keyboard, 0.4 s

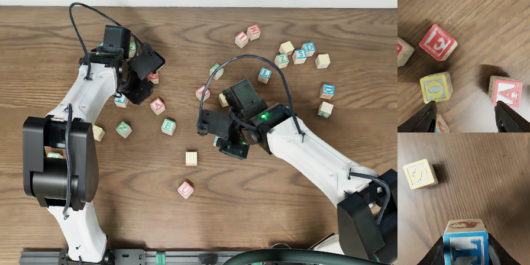R 70 815 269, -34 93 15, 27 -6 96, 30. L -137 832 418, 23 93 29, 73 3 -69, 47. Camera 911, 1 94 33, 100 -2 0

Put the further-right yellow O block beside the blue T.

R> a18 f6 s12 q6 x7 L> a9 f9 w12 k1 q5
